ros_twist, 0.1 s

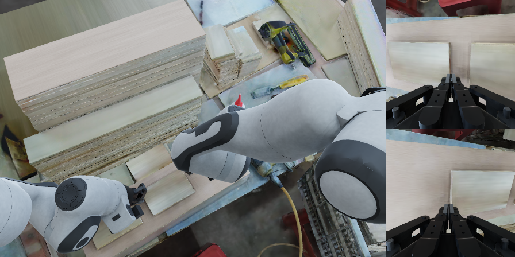R 504 -41 143, 3 37 -93, -31 89 34, 1. L 453 138 142, 14 -32 -94, -24 91 -34, 1. Camera 156 48 1097, 45 -13 -88, -27 -96 0

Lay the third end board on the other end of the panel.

right_twist: {linear: {x: 0.153, y: 0.034, z: -0.010}, angular: {x: 0.00, y: 0.00, z: 0.00}}
right_gripper: {position: 0.000}
left_twist: {linear: {x: 0.145, y: 0.037, z: -0.012}, angular: {x: 0.00, y: 0.00, z: 0.00}}
left_gripper: {position: 0.000}
